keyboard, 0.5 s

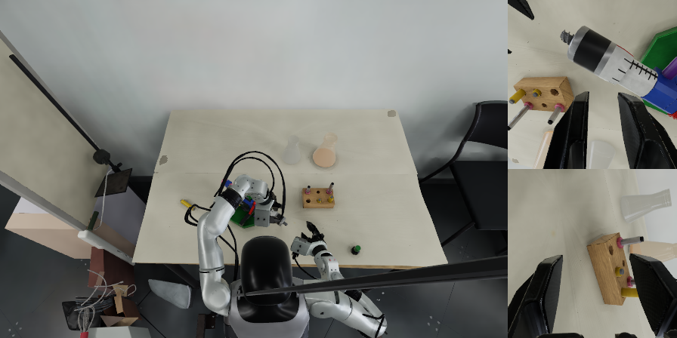R 163 962 342, -27 43 86, 30 -81 50, 50. L 43 891 393, 27 96 7, -94 25 23, 21. Camera 1053, -2 85 53, 100 3 0

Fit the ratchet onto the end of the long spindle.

R> d51 r5 w7 k17 e9 l1 L> z2
